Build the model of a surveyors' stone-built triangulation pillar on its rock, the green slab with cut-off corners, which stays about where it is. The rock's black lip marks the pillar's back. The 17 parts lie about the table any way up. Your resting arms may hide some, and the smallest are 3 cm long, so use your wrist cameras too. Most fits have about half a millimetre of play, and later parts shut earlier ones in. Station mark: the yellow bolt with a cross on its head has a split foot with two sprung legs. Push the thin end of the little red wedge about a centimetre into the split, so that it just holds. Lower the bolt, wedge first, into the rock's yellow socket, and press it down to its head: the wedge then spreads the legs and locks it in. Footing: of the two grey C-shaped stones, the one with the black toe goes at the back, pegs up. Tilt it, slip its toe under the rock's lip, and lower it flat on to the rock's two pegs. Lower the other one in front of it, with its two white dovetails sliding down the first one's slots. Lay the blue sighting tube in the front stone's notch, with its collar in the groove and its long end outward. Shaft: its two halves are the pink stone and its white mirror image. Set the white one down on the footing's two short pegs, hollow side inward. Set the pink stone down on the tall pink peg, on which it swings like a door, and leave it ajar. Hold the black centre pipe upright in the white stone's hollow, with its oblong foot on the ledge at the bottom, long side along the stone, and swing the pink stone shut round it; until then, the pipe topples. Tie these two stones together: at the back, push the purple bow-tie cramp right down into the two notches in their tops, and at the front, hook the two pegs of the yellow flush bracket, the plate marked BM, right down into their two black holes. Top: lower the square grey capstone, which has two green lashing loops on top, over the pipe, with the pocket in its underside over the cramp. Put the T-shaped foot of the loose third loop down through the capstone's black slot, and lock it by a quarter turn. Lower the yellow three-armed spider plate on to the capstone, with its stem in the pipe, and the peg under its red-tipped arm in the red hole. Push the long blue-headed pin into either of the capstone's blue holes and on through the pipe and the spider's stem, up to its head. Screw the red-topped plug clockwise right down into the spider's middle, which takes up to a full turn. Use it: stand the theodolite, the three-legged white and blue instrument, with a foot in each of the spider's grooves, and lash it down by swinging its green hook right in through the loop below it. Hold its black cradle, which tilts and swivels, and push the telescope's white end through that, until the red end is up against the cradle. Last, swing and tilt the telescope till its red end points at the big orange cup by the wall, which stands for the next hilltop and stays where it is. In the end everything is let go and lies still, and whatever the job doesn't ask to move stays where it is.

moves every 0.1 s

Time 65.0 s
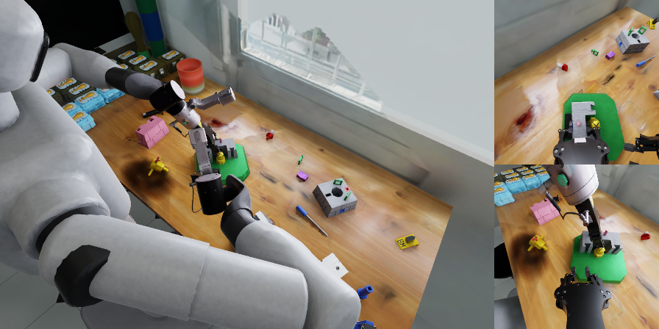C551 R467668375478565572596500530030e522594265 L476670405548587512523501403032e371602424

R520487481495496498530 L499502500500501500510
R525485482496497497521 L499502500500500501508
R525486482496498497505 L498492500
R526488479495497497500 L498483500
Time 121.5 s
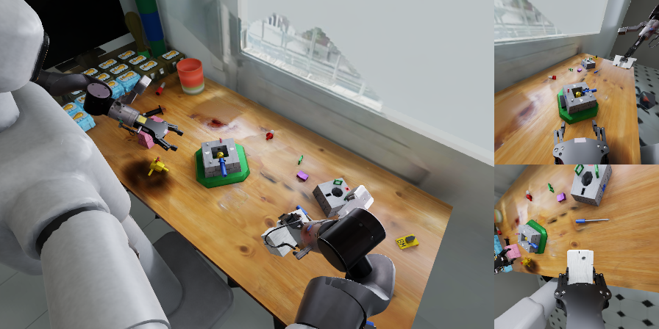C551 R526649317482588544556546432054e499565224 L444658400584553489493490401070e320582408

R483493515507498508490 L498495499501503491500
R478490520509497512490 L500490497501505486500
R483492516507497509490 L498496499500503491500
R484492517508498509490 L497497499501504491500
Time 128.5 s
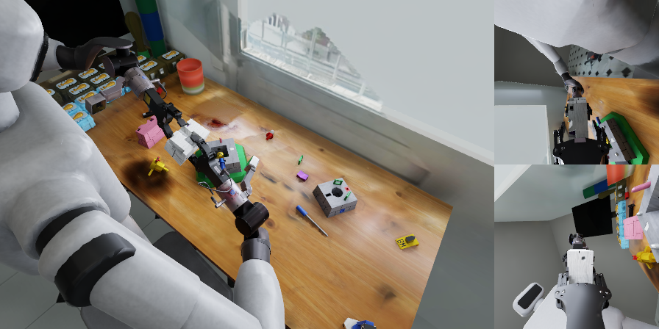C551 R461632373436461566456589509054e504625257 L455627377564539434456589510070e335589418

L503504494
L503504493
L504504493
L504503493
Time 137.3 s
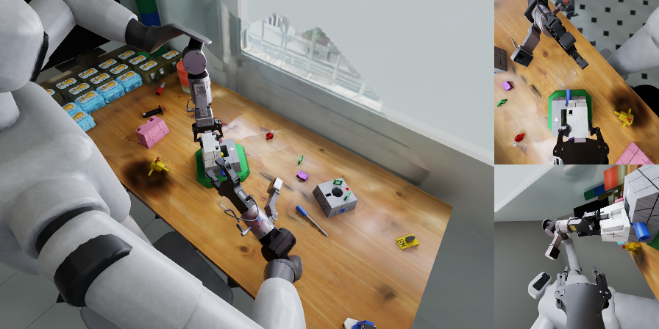C551 R478637356436461566455589509062e509615250 L471654393506597477403501477047e393562422

R497500500504502493500 L500500500500500500514
R494500501508504487500 L500500500500500500512
R494499501508504488500 L499486503500500500510
R494500501507504490500 L498472507
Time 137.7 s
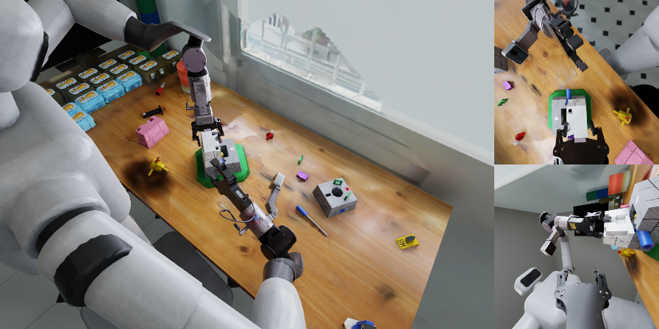C551 R476637357434465566470593520062e509614250 L470651394505597477403500477057e392561422

R495501501506504490500 L499466508
R494501501506503490500 L488476513500504499500
R494502501507503489500e495504495 L476485519500509500500e477485501
R495502501506503491500e494505495 L474492518499508501500e479486500
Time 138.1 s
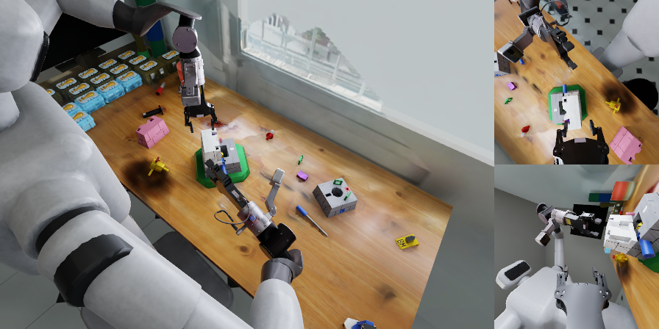C551 R474638357432468566486594530062e508614248 L465642399504597476401501485057e386556422

R496501501506504492500 L474497518500508500500
R494502501506504490500 L470501519500510500500
R495502501506503490500 L469502519499510501500
R495502501506503490500 L469503519499510501500e480494500
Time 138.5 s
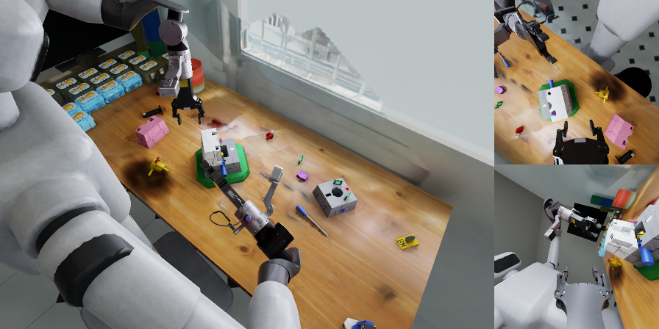C551 R472638358431472567500592539062e507615247 L454642406501597476400501500057e377554423

R495502501506504490500 L468505519500510501500e480493499
R495502501506503491500 L469505519500509501500
R495502501506503491500 L470506518499510501500
R495502502507504490500 L469507519499510500500
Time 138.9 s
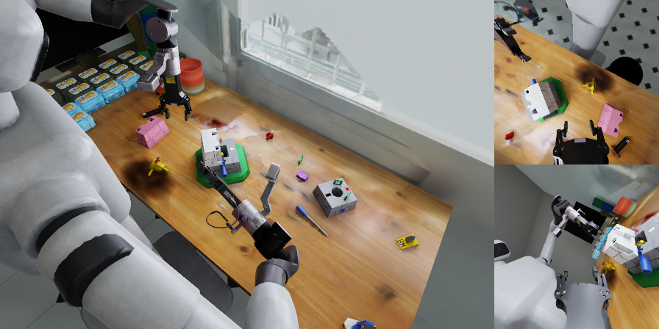C551 R470639358431475568515587548062e507614246 L442644414496597476401500516057e369554423

R495502501506503490500 L470508518499509500500
R495503501506503490500 L470509517499509501500
R495503501506504490500e495503494 L469511518500510501500
R495503501506504491500e494503494 L471511517500509501500
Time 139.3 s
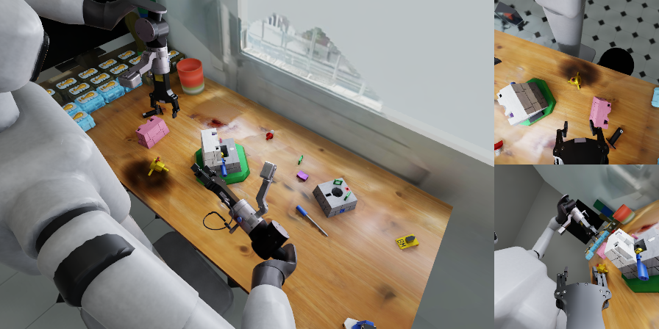C551 R468640359431479569530578554062e506614244 L430648421493597477405500530057e361557423

R496502501506504491500 L471512516499509501500
R495502502506504490500 L470514517499510501500
R495502501506503490500 L470514518499509501500
R495503501506503490500 L472515517499508500500
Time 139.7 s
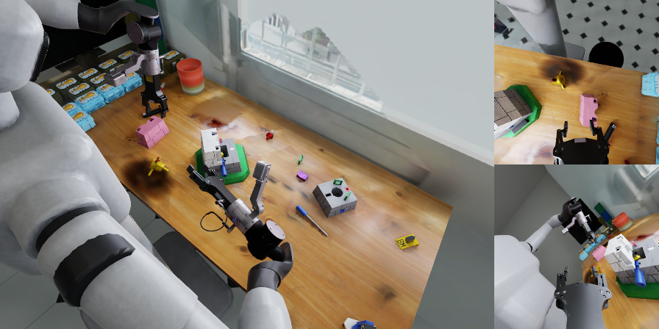C551 R466641359432482571543568559062e505614243 L419653428489597477410500544057e355560423

R496503501506504491500 L474516516499508500500
R496502501505503492500 L476516513499507501500
R497502501503502495500 L483511509499504501500
R497503502505503492500 L492506504
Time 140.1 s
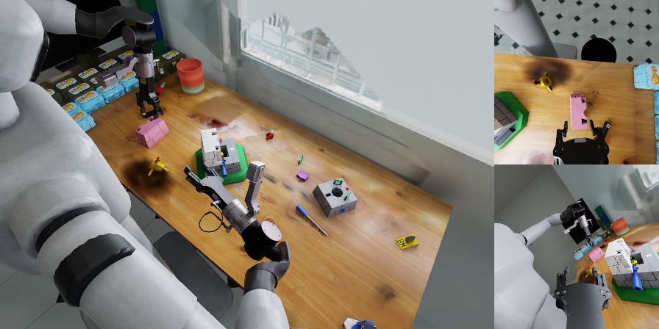C551 R465642359433484572553558562062e505614242 L411658432486597478415500552057e352564423

R494505502508505487500 L497502502
R493504502510505485500 L498501501
R493504501509505486500 L498501501
R494504502509506486500 L498501501
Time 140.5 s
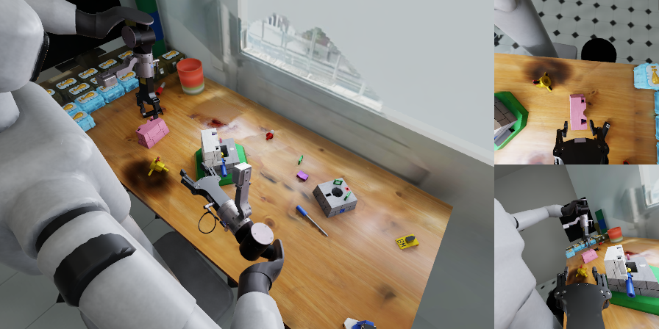C551 R462644360435488575568536564062e504614241 L411658432486596477415500552057e352564423

R493505501509505486500 L498501500
R493504501509505487500e493505495
R494504502508505489500e492506495
R496502502506504492500
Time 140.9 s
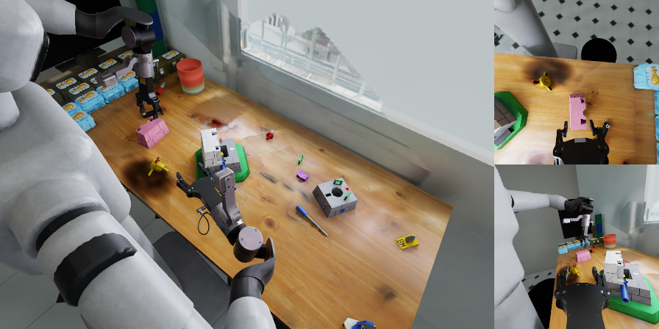C551 R459646361438491578577515563062e502615239 L411658433486596477414500552057e351564423

R496503501505503492500
R496504502506503490500
R496504502506504491500
R498501501504502496500
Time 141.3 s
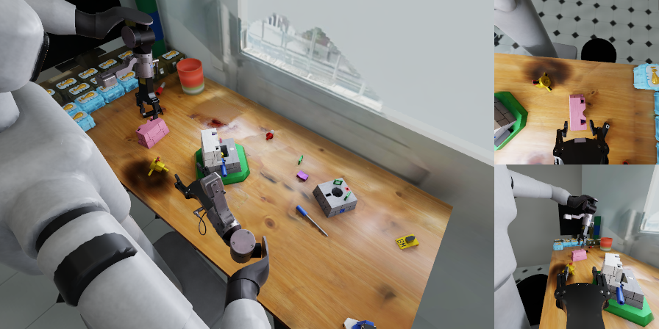C551 R458648361440492580580500560062e501616238 L411658432486596477414500552057e351564423

hold
hold
hold
hold
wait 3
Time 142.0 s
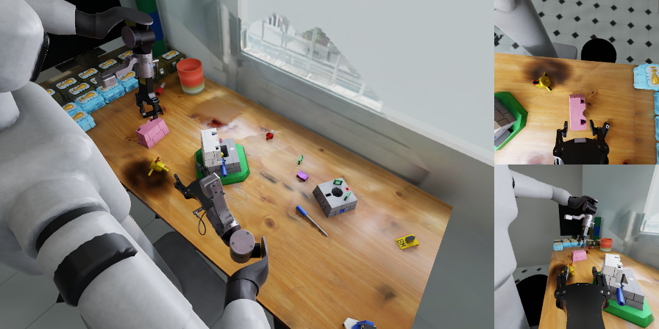C551 R458648361440492580580500560062e500616238 L411658432486596477414500552057e351564423

L500503500501500500513
L500505499501501499513
L501506496500501499509
L502506496
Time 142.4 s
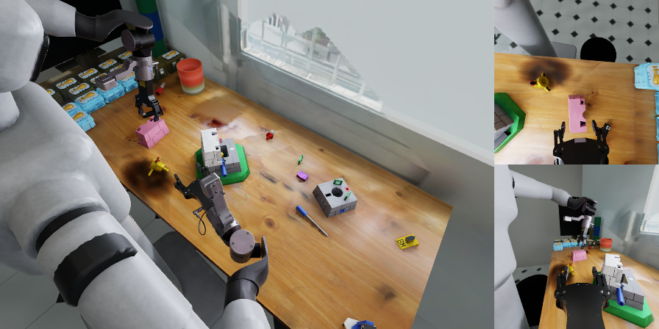C551 R458648361440492580580500560062e500616238 L410660432486597478415499552069e351565423

L502506497
L501506498
L501506498
L502505498
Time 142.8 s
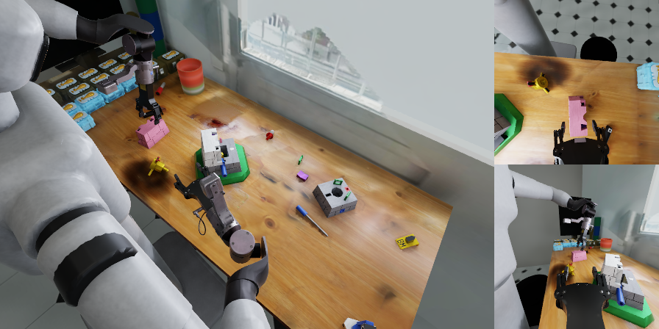C551 R458648361440492580580500560062e500616238 L410663431486597478415499552070e351566424

L501505498
L501505498
L501505498
L501505498
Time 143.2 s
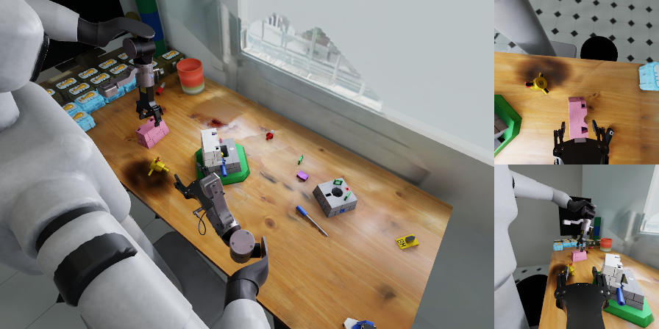C551 R458648361440492580580500560062e500616238 L410665431486597479415499552070e351567424

L501506498
L501505498
L501505498
L502506498
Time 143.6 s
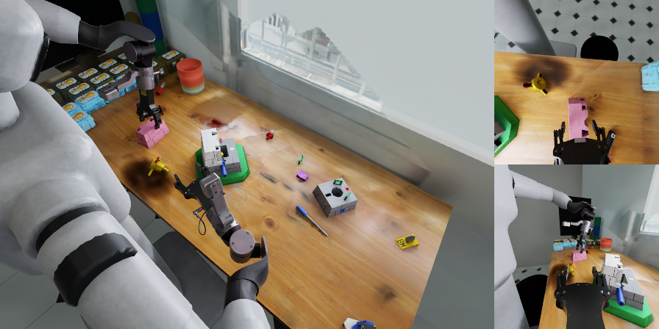C551 R458648361440492580580500560062e500616238 L409668430486597479415499552070e351568424

L501505498
L501505498e498507501
L501506498e498508501
L501506498
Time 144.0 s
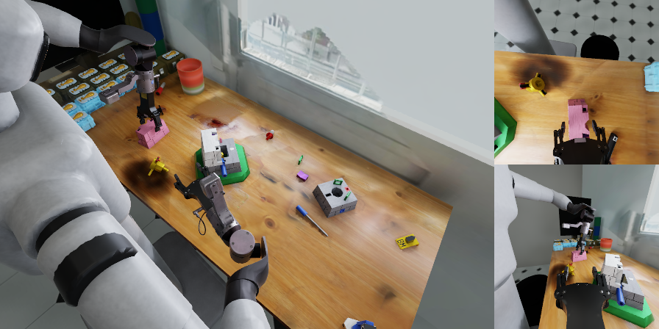C551 R458648361440492580580500560062e500616238 L409671429486597479415499552070e351570424

L501505498
L501505499
L501505499
L502503499
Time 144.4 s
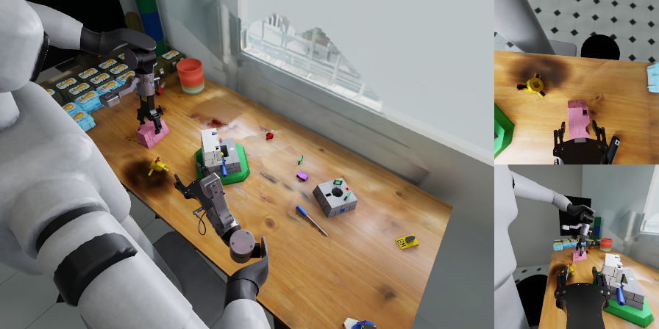C551 R458648361440492580580500560062e500616238 L408673429486597478415499553070e351571425

L502500500
L503499500
L503499501
L502499501
L502499500
L503499500
L503499500
L502499500
L502499500
L503499500
L503499500
L502499501
L502499501
L502499500
L503499500
L503499500
L502499500
L502499501
L503499500
L503499500
L502499500
L502499501
L503499500
L503499500
L502499500500500499460
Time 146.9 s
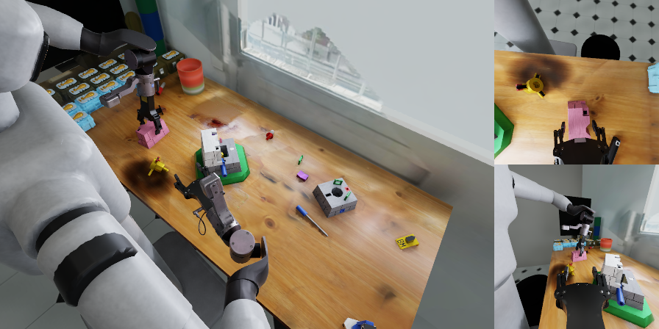C551 R458648361440492580580500560062e500616238 L408673429486597478415499552064e351571425

L502499501500500499460
L502499500500500499460
L502499500500500500460
L502499500500500500460
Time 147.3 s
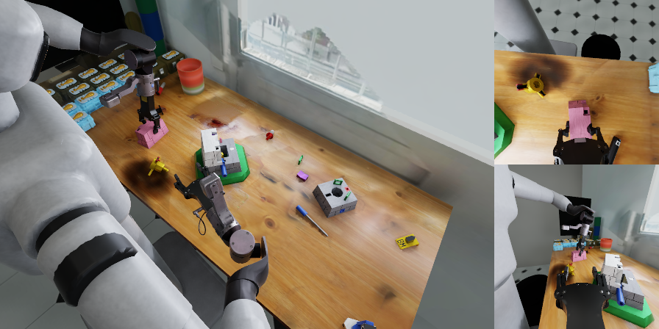C551 R458648361440492580580500560062e500616238 L409673429486597478415500552048e351571425

L502499501500500500460
L502499501
L502499501
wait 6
L501478501
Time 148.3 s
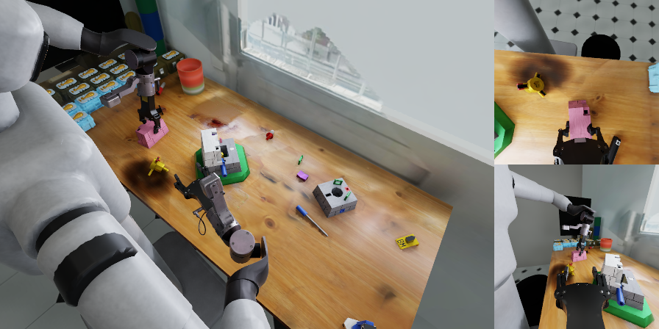C551 R458648361440492580580500560062e500616238 L409671429486597478415499552048e351570424

L501456501
L519458506503494497490
L535469510505488496490
L539479509505487497490
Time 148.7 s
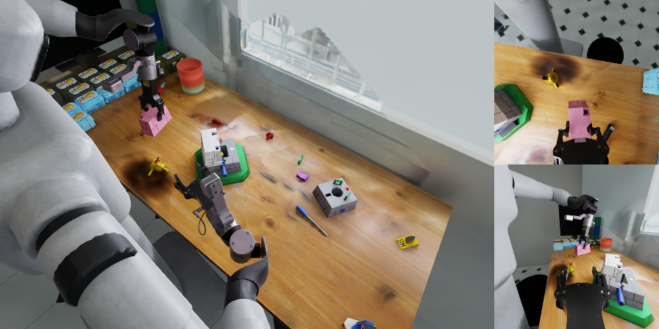C551 R458648361440492580580500560062e500616238 L418657431491598480409500542047e352565424

L537483509505488497490
L531488506504490497490
L532488505503489496490
L535487504503488496490
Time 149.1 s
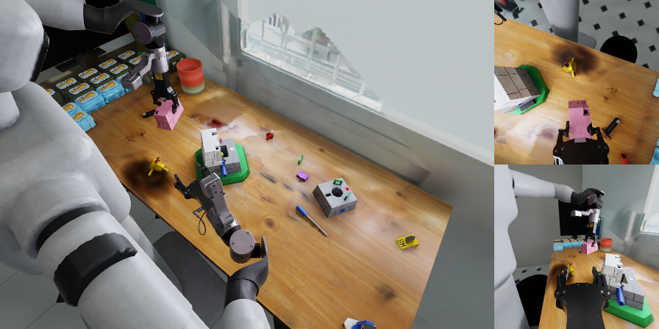C551 R458648361440492580580500560062e500616238 L431652433498599484403502526047e359562424

L534488504503489497490e522487499
L534488502502489497490e523487498
L533489502503488497490
L531490501502489497490
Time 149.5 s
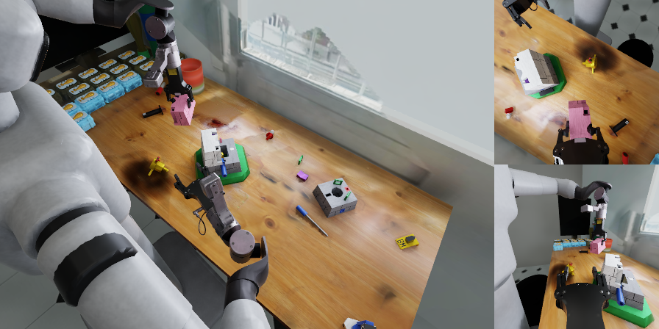C551 R458648361440492580580500560062e500616238 L444648433505599487401506509047e368558424

L533489499501489497490
L535489498501488497490
L532490497501489497490
L532491495501489497490
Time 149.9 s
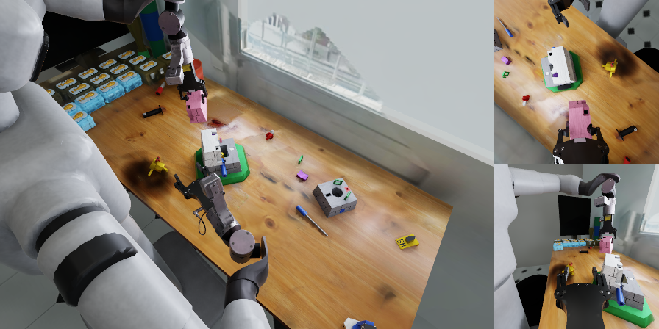C551 R458648361440492580580500560062e500616238 L457644432511599489401510492047e376556423

L534491493500487497490
L530492493500489497490e521492494
L530493492499489498490e522492493
L531492492499487499490
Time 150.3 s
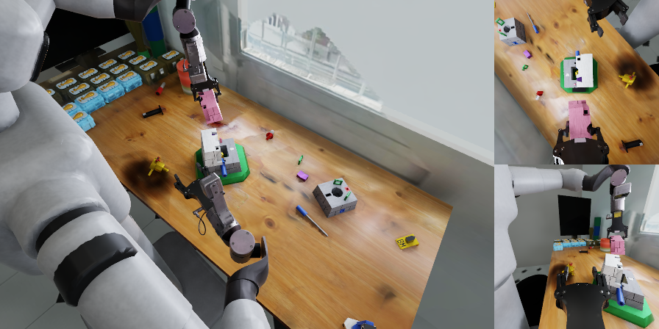C551 R458648361440492580580500560062e500616238 L470641429515598490404512474047e384554421

L527493492500489498490
L527494488499489498490
L529495485497486499490
L525496487498490499490
